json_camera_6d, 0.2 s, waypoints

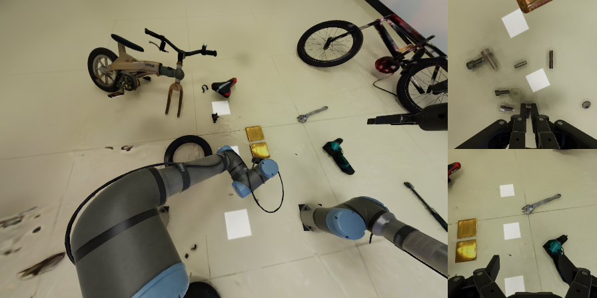R 590 -104 474, -1 -13 99, 100 -1 1, 88. L 166 193 784, -3 37 93, 96 28 -8, 11. Camera 807, 3 -37 -93
{"right": {"position": [0.590, -0.104, 0.474], "rotation": [-0.008, -0.992, -0.127, 1.000, -0.009, 0.008], "gripper": 0.088}, "left": {"position": [0.166, 0.193, 0.784], "rotation": [0.294, -0.883, 0.365, 0.955, 0.284, -0.081], "gripper": 0.011}}

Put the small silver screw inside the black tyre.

{"right": {"position": [0.590, -0.104, 0.474], "rotation": [-0.008, -0.992, -0.127, 1.000, -0.009, 0.008], "gripper": 0.088}, "left": {"position": [0.167, 0.191, 0.781], "rotation": [0.298, -0.884, 0.361, 0.954, 0.288, -0.085], "gripper": 0.000}}
